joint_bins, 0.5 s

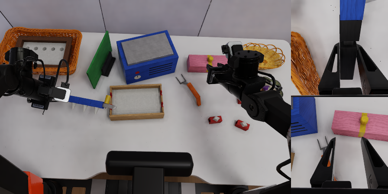R joints 16 96 -60 -2 -1 8, 414 -215 141, 78 20 -59, 19 -98 -9, 35. L joints 3 99 -69 43 -14 103, 313 309 65, 24 -21 -95, -95 15 -28, 22. Camera 18 8 744, 41 0 -91, 4 -100 2

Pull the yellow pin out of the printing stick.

137 93 139 144 140 130 99 102 108 155 84 115 105 0
